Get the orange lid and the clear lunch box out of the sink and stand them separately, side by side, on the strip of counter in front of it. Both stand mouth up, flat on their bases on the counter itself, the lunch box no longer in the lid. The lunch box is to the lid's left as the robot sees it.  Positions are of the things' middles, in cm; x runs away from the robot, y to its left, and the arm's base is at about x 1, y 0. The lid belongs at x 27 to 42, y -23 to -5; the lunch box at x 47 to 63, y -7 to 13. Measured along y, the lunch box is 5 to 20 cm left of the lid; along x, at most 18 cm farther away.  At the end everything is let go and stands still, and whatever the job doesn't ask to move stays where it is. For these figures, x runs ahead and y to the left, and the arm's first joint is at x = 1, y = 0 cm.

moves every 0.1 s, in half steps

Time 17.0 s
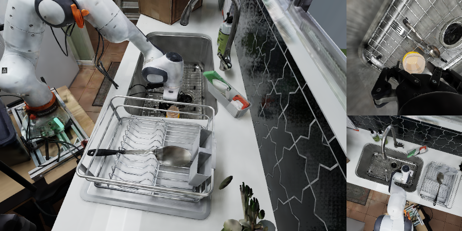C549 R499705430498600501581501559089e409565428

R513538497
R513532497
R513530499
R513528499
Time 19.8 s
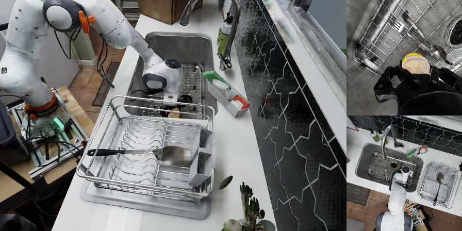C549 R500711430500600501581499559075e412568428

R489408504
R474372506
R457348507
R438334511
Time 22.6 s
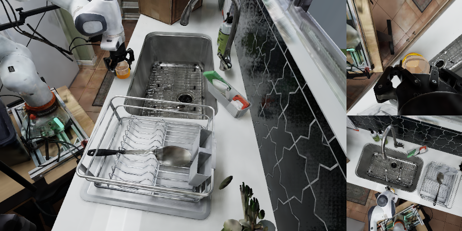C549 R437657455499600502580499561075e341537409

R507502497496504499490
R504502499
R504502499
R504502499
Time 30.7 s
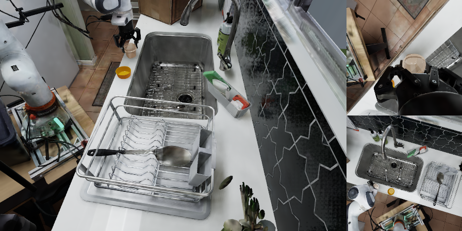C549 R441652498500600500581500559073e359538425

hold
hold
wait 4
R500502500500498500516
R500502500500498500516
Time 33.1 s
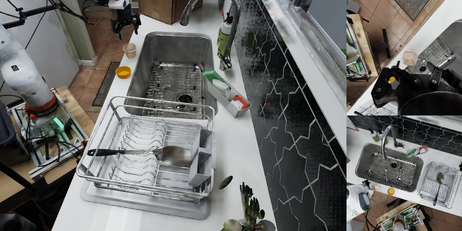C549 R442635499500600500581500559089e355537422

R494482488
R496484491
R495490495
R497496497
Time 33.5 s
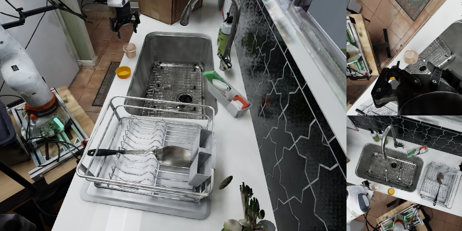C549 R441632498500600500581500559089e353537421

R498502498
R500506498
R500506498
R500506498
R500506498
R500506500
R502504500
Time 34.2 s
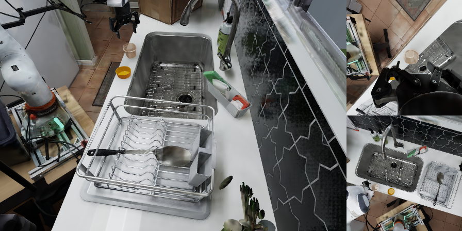C549 R441633497500600500580500559089e353537421

R504502501
R504502501
R503502503
R503502503
R502502502
R502502502
R502502502
R503502503
R503502503
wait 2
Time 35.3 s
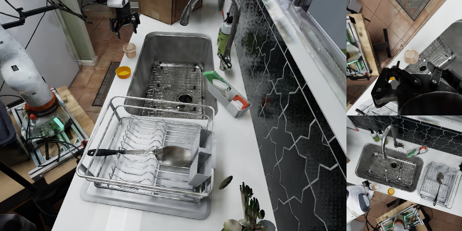C549 R441633497500600500581500559089e353537421

hold
hold
hold
hold
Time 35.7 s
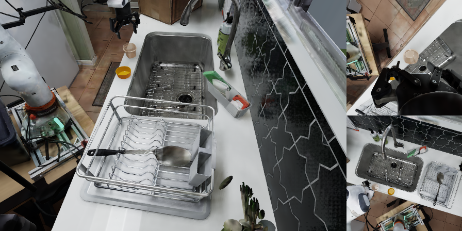C549 R441633497500600500581500559089e353537421

hold
hold
hold
hold
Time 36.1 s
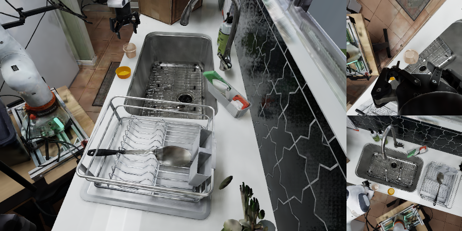C549 R441633498500600500581500559089e353537421

done
